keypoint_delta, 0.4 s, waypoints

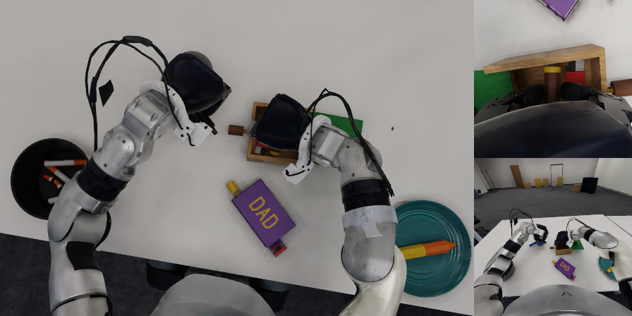R 76 704 105, 7 99 -11, -95 10 29, 16, tips -19 68 118, -19 100 118, -53 46 56. L -60 636 138, -3 97 -23, 78 17 60, 13, tips 6 74 122, 12 103 120, 51 52 62. Camera 751, 0 99 10, 100 0 0

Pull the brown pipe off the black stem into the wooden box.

R500504500490502501519499491i500500500 L501497500491498495512503511t500500500i500500500
